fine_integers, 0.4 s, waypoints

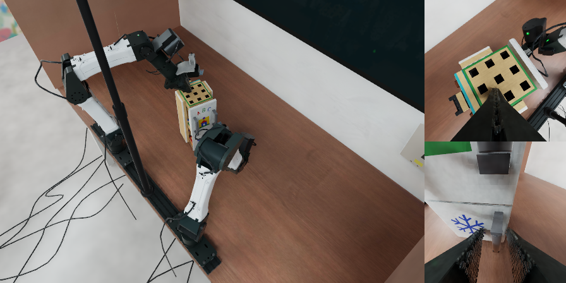R 326 11 63, 9 95 -30, 99 -10 -2, 37. L 294 117 286, 41 -39 -82, -70 -72 0, 0. Camera -168 -549 1070, 38 44 -81, 76 -65 0
32574,1059,6286,-15228,-13464,-10963,3736,29357,11718,28635,25995,-10588,8111,0

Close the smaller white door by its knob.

32924,755,6822,-15213,-13484,-11116,7480,29005,12400,25750,26617,-10470,6614,0
